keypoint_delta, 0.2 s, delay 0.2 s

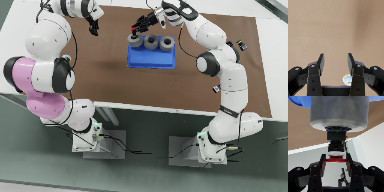R -60 973 830, -88 42 -24, 15 -24 -96, 40. L -279 905 754, 0 100 -1, -2 -1 -100, 47. Camera 1117, 1 94 35, 100 -1 0

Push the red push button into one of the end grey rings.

R511505464506493479494520555 L500500500500500496500500504
